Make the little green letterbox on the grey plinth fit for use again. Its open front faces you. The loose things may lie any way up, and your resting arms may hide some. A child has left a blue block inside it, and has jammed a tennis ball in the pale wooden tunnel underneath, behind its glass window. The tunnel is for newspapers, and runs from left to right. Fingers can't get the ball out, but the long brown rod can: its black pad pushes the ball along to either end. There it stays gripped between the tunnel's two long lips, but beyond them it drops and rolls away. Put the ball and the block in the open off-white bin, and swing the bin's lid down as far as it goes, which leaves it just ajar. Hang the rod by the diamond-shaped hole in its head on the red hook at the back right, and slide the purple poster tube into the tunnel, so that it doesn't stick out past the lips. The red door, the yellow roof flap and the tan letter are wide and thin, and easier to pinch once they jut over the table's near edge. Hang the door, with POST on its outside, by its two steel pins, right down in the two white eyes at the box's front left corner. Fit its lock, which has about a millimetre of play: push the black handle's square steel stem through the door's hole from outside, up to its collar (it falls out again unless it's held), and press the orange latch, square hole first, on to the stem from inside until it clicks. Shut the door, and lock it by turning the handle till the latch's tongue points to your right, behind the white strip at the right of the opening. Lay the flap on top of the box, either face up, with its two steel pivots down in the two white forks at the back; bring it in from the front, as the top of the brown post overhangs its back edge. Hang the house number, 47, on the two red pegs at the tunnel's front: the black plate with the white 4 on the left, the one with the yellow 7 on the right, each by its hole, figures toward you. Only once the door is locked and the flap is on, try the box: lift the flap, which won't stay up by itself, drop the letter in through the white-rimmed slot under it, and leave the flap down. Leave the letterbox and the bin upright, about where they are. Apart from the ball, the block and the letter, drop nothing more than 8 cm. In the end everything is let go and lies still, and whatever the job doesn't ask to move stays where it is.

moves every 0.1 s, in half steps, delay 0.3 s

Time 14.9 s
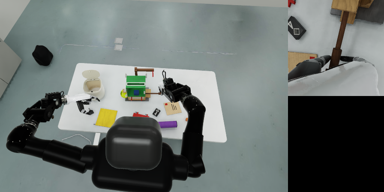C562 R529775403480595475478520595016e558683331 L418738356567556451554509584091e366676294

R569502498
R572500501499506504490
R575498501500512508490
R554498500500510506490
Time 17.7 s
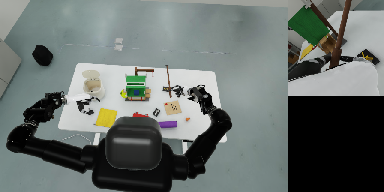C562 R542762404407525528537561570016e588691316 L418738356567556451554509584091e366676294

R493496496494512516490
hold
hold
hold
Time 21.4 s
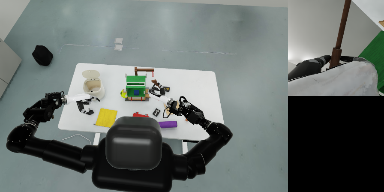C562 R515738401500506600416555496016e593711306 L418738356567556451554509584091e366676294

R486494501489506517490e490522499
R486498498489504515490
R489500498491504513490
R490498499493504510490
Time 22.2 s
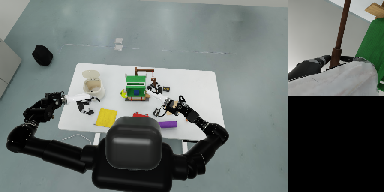C562 R511737401504520598407537497016e590715306 L418738356567556451554509584091e366676294

hold
R497498503501502501490
R497498506504502501490
R497500503
R499502504504500501490
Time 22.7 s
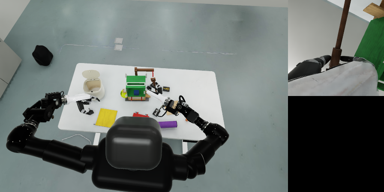C562 R511737401504520598407537496016e590715306 L418738356567556451554509584091e366676294

R499502504
R499504504503502500490
R499502507e491516498
R498502509e492516500
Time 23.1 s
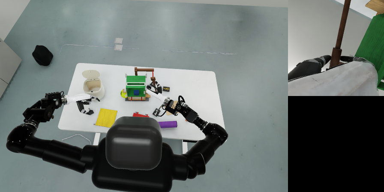C562 R511736402504516599407536498016e589716306 L418738356567556451554509584091e366676294

R499504510
R499502513
R499500513
R499498513
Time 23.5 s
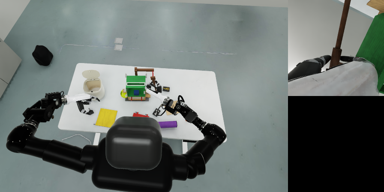C562 R510736404505515599407536499016e588718307 L418738356567556451554509584091e366676294

R499498513
R498498514
R498498514
R498498511
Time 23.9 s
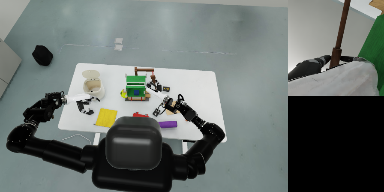C562 R511736406505516599407536499016e587718308 L418738356567556451554509584091e366676294

R498498511
R498498514
R498500514
R499500513
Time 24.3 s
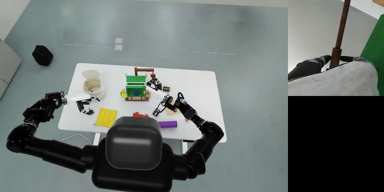C562 R511736409505515599407536499016e586718309 L418738356567556451554509584091e366676294

R498500511
R498498511
R496500513
R499502513
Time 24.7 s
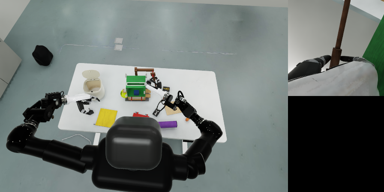C562 R511736412505515599407536500016e584718311 L418738356567556451554509584091e366676294

R498506511
R498508509
R496504504
hold
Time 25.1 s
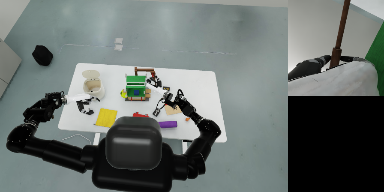C562 R511736414505515599407536500016e583718312 L418738356567556451554509584091e366676294

hold
hold
hold
R500502500501500501518
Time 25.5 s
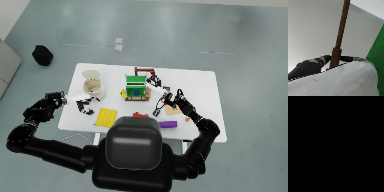C562 R511737415505515599407536500016e582718313 L418738356567556451554509584091e366676294

R500502500501500501518
R500504500500500500510
hold
hold
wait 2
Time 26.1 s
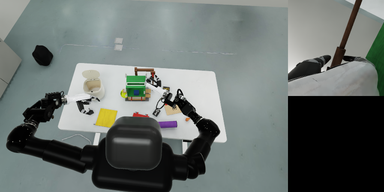C562 R510737415505515599406535500025e582718313 L418738356567556451554509584091e366676294

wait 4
R500500497 L507506507501502501493
R500498494 L515512516502502504493
R501498493 L519512520503502506500
R504500496 L519512520503504506500
R504500496 L519512518504504504500
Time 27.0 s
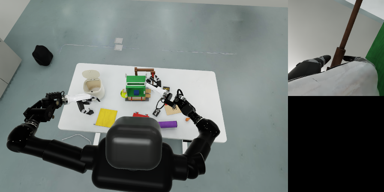C562 R510737415505515599406535499025e582718313 L419739357566557451554509584088e366676295

R504498496 L521512519504502504500
R503498497 L519512520504502504500
R503498497 L523512519504504504500
R503498497 L522512520504502504500
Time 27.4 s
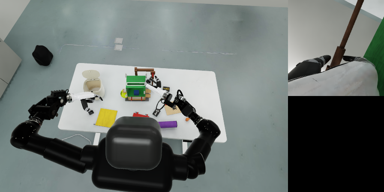C562 R510737414505515599406535499025e583718312 L422742361563561452555509583086e367678299

R506498497 L519510520504502504500
R506498497 L519512520
R503498497 L521512522504502504500
L515508514
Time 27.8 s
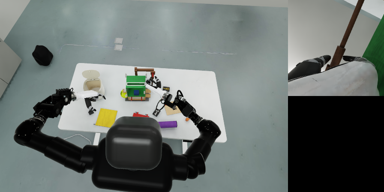C562 R510737413505515599407535499025e583718312 L426744364560564453556509583086e369680302

R504498498 L515506514504500501500
R504498498 L518510519506500503500
R503498497 L521512519506500503500
R501498496 L521512519506500503500
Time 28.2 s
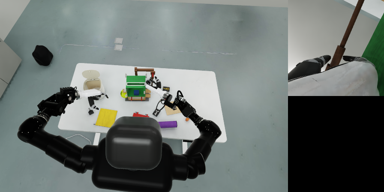C562 R510737412505515599407535499025e583718311 L429747368558567454556508583086e370682306

R501500496 L521512519506500503500e506520514
R503500497 L521512522e506522514
R501500496 L518524513501500501500
R501498496 L513514509
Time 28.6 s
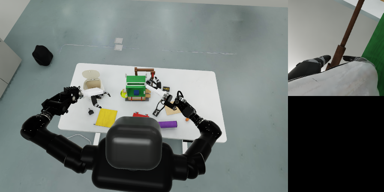C562 R510737412505515599406535499025e584718311 L432749372557570457555506583086e371684308

L513510512504498501500
R503498497 L515512519506496503500
L521512519506496500500
R503500497 L522512517506496500500
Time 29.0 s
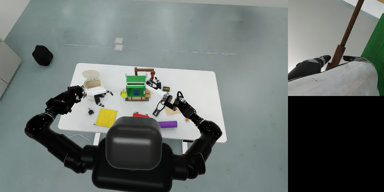C562 R510737411505515599407535499025e584718311 L435752375557572459555504584086e373687311

R501500496 L521514516506496500500
L522514517506498500500
R500498497 L521514516504498501500
L513510512504496501500
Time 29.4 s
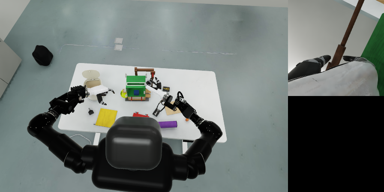C562 R510737411505515599406535499025e585718310 L438754380557574465551501586086e374689313

R503498497 L513508515506494500500
R503500497 L516510518506492500500
R501500496 L518512519506492500500
R501500496 L519512518506492500500
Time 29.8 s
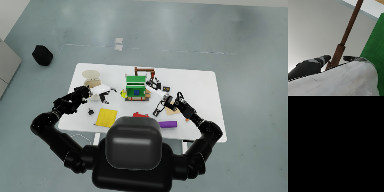C562 R510736410505515599406535499025e585718310 L441757383558576469549498587086e376691315

R501498496 L521512519506492500500
R501498496 L521512519507492498500
R501498496 L519512520507490498500
R503500494 L519512518507488501500
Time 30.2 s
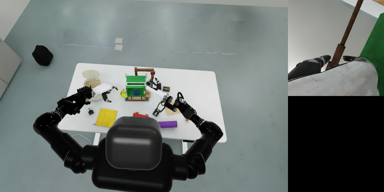C562 R510736409505515599406535499025e585718310 L444759388559577477543494590086e377694316

R503500494 L521510516507488501500
R501500496 L519510515506490500500
L515506508
R501498496 L513506507503496500500
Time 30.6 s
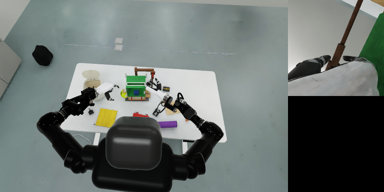C562 R510736408505515599406535499025e586718309 L447761393560579487535489593086e379697318

R501498496 L513506512504492501500
L517506511504492501500
R503500497 L516506509504492501500
R501500496e500508494 L513504507501494501500
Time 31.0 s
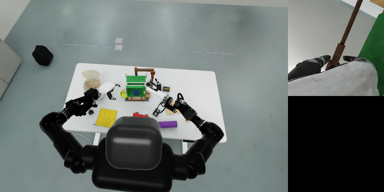C562 R510736408505515599407535499025e586718309 L449763396560579493529486595086e381699319

Re498510496 L513506504501496501500
R497500497 L513506504
R496498496 L513506504501496501500
R496498496 L509506505
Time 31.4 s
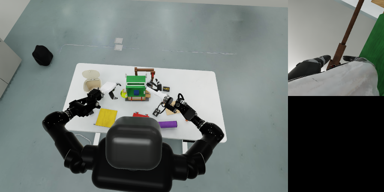C562 R511736407505515599407536500025e586719308 L451764398559581498524485596086e383701321

R498500496 L511504502501498501500
L509504505501496501500
L509504505503496500500
L506502503
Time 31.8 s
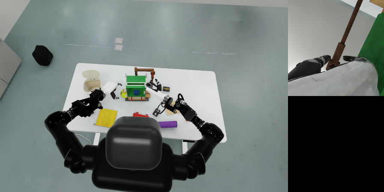C562 R510736407505515599406535499025e586720308 L453765399558581501521484596086e384702322

R501498499 L506506500
R500498497 L506508500
L504508501500498503500
R500500497 L503508503
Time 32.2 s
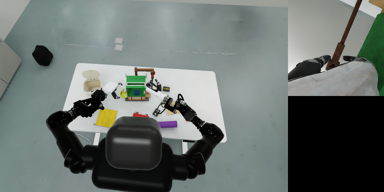C562 R510736407505515599406535499025e586720308 L454765400558581503519483597086e386703322

L509506502
R501500499 L507506504
R501500499 L507506504503498500500
L504504501
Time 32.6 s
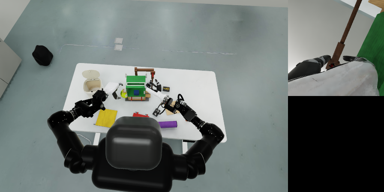C562 R510736406505515599406535499025e586720307 L455767400557582503519483597086e387704323

L503504497
hold
hold
hold
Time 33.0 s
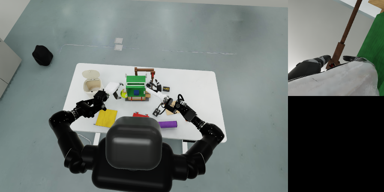C562 R510736406505515599406535499026e587720307 L456768401557582505518482597086e388705323

L506508500
L510514501
L509516502
L507514504
L507512504
L506510503
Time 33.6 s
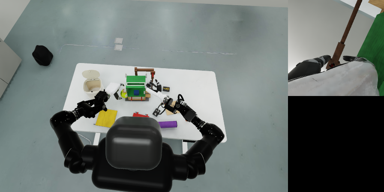C562 R510736406505515599406535499026e587720307 L457769401557582505518482597086e389706324

L504508501
L504508501
L504508501
L504508501
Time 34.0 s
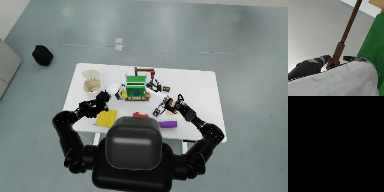C562 R510736406505515599406535499026e587720307 L458771401557582505518482597086e390707325

L504508501
L504508501
L504508501
L504508501
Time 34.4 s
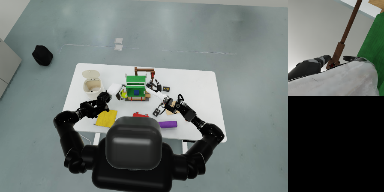C562 R510736406505515599406535499026e587720307 L459773401557582505518482597086e391708325

L503508500
L501508501
L503508503
L504508501
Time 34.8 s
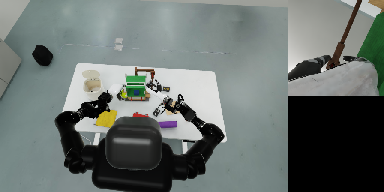C562 R510736406505515599406535499026e587720307 L460774401557582505518482597086e392709325

L504508501
L501508499497500500466
L501506496497500500466
L501506496497500500487
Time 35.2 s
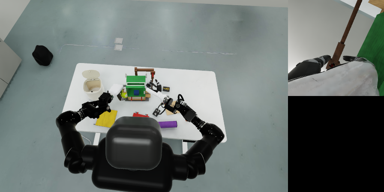C562 R510736406505515599406535499026e587720307 L461775402557582506518481597086e393710326

L501506496497500500493
L501506496497502500493
L501506496497502500493
L500506494
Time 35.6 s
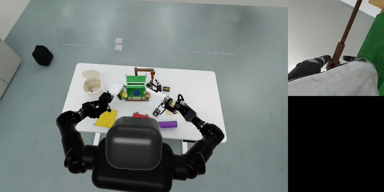C562 R510736406505515599406535499026e587720307 L461775402558582506517481597061e394710326

L500506494
L500506494
L500506494
L500506494
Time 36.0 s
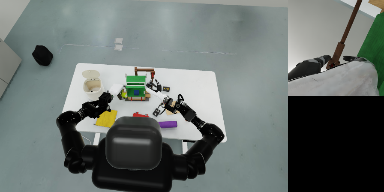C562 R510736406505515599406535499026e587720307 L461775402558581505518481597061e393710326

L500506494
L500506494
L500506494
L488506495
L477506495
L464506497
L459506500
L466506501
L467506500499498504490
L464504497499500507490
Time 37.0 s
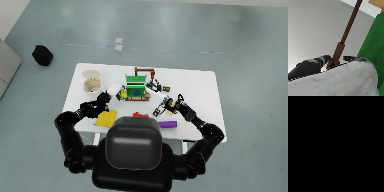C562 R510736406505515599406535499026e587720307 L459775401559581504519482596061e392709325

L462500497500500506490
L466494499502502504490
L470496500
L477492493503506514490
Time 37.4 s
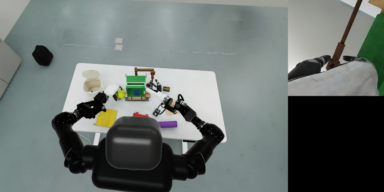C562 R510736406505515599406535499026e587720307 L452776401556583503519483597061e389708323

L482488484505510524490
L488480486507510520490
L484474482507512522490
L478470474507516531490
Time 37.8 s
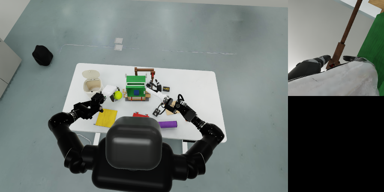C562 R510736406505515599406535499026e587720307 L447776398549587502524484596061e386705322

L472446474507514531490
L466428475504510528490
L460412499499494510490
L458406519495478490490
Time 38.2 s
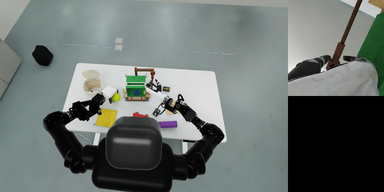C562 R510736406505515599406535499026e587720307 L444773392531595500537487592061e383699321

L459418530498472482490
L463434529499470480490
L463446529499470477490
L465452530500470476490
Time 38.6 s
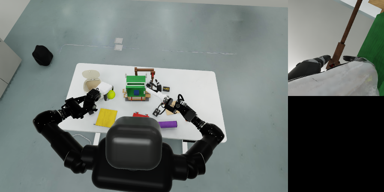C562 R510736406505515599406535499026e587720307 L437757392529596499531492595061e378689317

L460460529502468477490
L459466524500468479490
L461476522501474482490
L467484518501478484490
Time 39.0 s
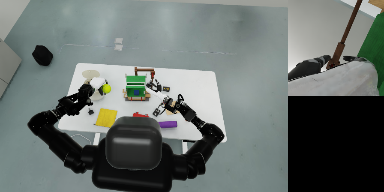C562 R510736406505515599406535499026e587720307 L431746397545589505508490599061e375686314

L470488515499480486490
L475490512501486490490
L472492513502486491490e498486496
L469494513501482490490e498484496
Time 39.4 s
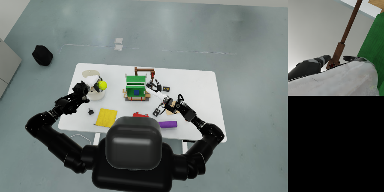C562 R510736406505515599406535499026e587720307 L426742400555582513489491599061e374686312

L470482518504480490490
L475488515502484491490
L474496511501484490490
L468498511502480489490
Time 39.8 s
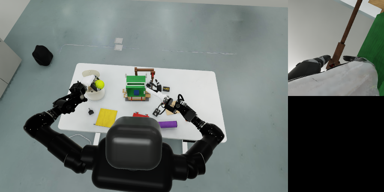C562 R510736406505515599406535499026e587720307 L421742402559578519477493597061e373685311

L465500511501480490490
L472500510501484493490
L472500510501482493490e500488500
L471504508500480492490e501486501
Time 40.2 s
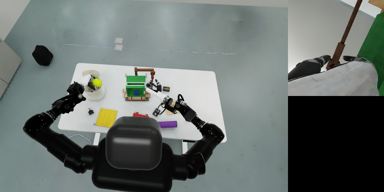C562 R510736406505515599406535499026e587720307 L416742404562574527465495594061e373685311

L472490515504482493490
L482492511503488497490
L485502505501488499490
L483506506501486496490
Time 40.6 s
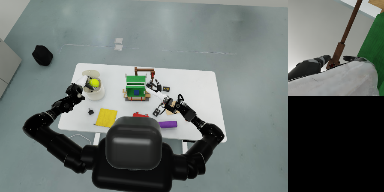C562 R510736406505515599406535499026e587720307 L411743406562570534453498589061e373684311

L485510505498486496490
L489504503499490499490e508484510
L496504504e508482510
L503488514507498498490
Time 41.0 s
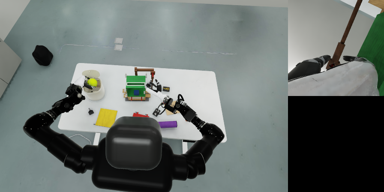C562 R510736406505515599406535499026e587720307 L408744407560569540445500584061e373684311

L499502507
L497510503
L497508503
L497508503e506488508
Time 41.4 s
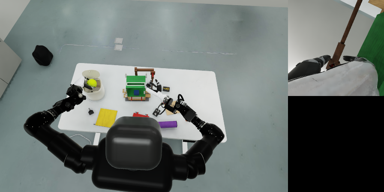C562 R510736406505515599406535499026e587720307 L407747407559569541443500582061e374683313

L497506503e508486510
L503486514506498500490
L500496508
L499504504
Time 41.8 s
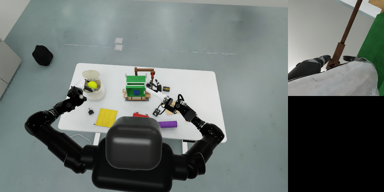C562 R510736406505515599406535499026e587720307 L406751406559570541442502582061e375683313

L497504503
L497504503
L497506503e507488507
L497506503e509486508
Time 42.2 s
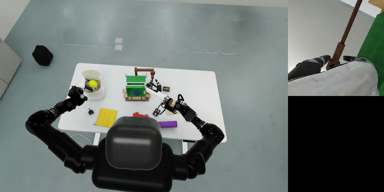C562 R510736406505515599406535499026e587720307 L407751407559569542442501581061e376682314

L505488513
L500496508
L499502504
L497500503501500499524
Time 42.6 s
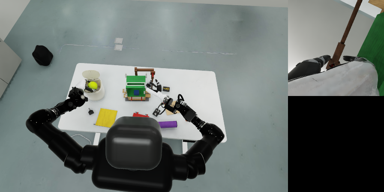C562 R510736406505515599406535499026e587720307 L406753406559569542442501581061e377681315

L497498503501500499524
L494496503501498501513
L494496503
L499496504
